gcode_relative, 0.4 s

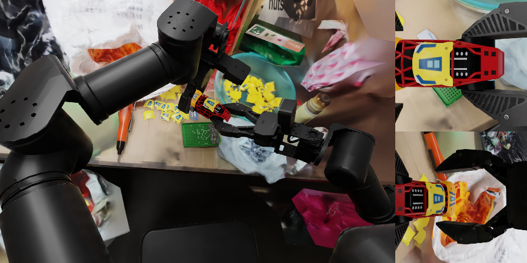R 442 19 168, 53 73 -43, 81 -58 1, 54. L 494 98 163, 0 0 -100, -82 57 0, 83. Camera 146 199 704, 41 -18 -90, -8 -98 16

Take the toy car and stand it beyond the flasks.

T1 G91 G1 X-13.8 Y-23.0 Z7.3 A0.1 B0.0 C0.1 S44.9
T2 G91 G1 X6.2 Y15.2 Z24.9 A-1.6 B1.1 C0.2 S84.9
